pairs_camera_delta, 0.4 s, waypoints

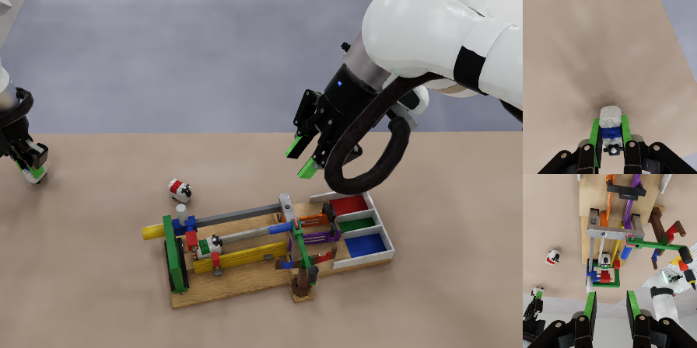R 62 -20 784, -50 69 52, 39 72 -57, 40. L -467 -12 1025, 1 62 78, -90 -33 27, 26. Camera 836, 0 -62 -79

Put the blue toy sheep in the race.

R: position x=+0 y=+0 z=+0 grip=+1 | L: position x=+0 y=-17 z=-20 rotation rx=+0.0 ry=-0.1 rz=-0.1 grip=-26
